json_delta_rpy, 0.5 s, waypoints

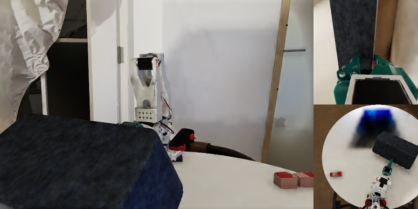R 206 -90 85, 91 -40 -9, -9 2 -100, 19. Camera 550 -9 201, -99 -1 -12, -1 100 0

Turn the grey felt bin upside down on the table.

{"arm": {"position": {"x": -0.2, "y": -0.5, "z": -0.4}, "rotation": {"roll": 0.6, "pitch": 1.4, "yaw": 0.0}, "grip": 0.49}}
